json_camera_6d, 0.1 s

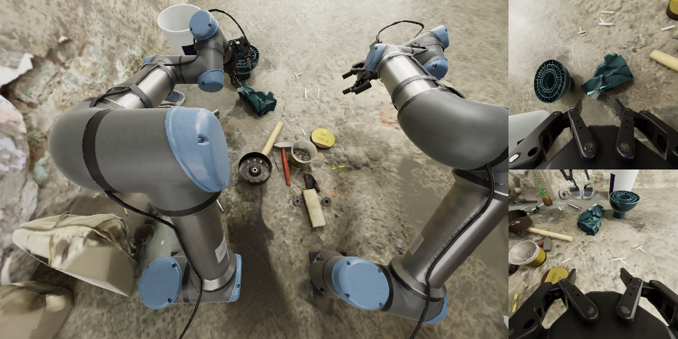R 388 -370 814, -70 17 70, 17 -90 39, 88. L -71 -399 805, 23 -2 97, 26 97 -4, 67. Camera 769, 0 -40 -92
{"right": {"position": [0.388, -0.370, 0.814], "rotation": [-0.698, -0.392, -0.600, 0.171, -0.904, 0.392], "gripper": 0.088}, "left": {"position": [-0.071, -0.399, 0.805], "rotation": [0.938, -0.259, -0.230, 0.256, 0.966, -0.042], "gripper": 0.067}}

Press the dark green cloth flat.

{"right": {"position": [0.388, -0.371, 0.814], "rotation": [-0.697, -0.390, -0.602, 0.169, -0.905, 0.391], "gripper": 0.088}, "left": {"position": [-0.053, -0.395, 0.806], "rotation": [0.953, -0.263, -0.150, 0.268, 0.963, 0.015], "gripper": 0.066}}
